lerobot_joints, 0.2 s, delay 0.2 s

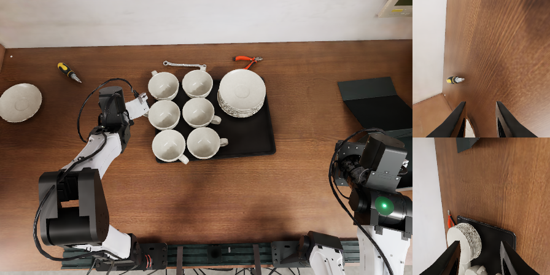R joints -14 48 52 -52 -1 81, 243 -306 242, 65 -15 -74, -75 2 -66, 36. L joints 2 100 53 4 -16 74, 451 316 113, 70 31 -65, -58 -28 -76, 28. Camera 31 24 920, 35 1 -94, -2 -100 -1
{"right_j1.pos": -14.0, "right_j2.pos": 47.5, "right_j3.pos": 51.8, "right_j4.pos": -52.2, "right_j5.pos": -1.3, "right_j6.pos": 80.7, "right_grip.pos": 38, "left_j1.pos": 2.0, "left_j2.pos": 99.7, "left_j3.pos": 53.5, "left_j4.pos": 4.3, "left_j5.pos": -16.4, "left_j6.pos": 74.3, "left_grip.pos": 30}

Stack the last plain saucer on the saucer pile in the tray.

{"right_j1.pos": -14.0, "right_j2.pos": 47.5, "right_j3.pos": 51.8, "right_j4.pos": -52.2, "right_j5.pos": -1.3, "right_j6.pos": 80.7, "right_grip.pos": 38, "left_j1.pos": 18.1, "left_j2.pos": 113.9, "left_j3.pos": 63.4, "left_j4.pos": 9.8, "left_j5.pos": -23.3, "left_j6.pos": 70.4, "left_grip.pos": 30}
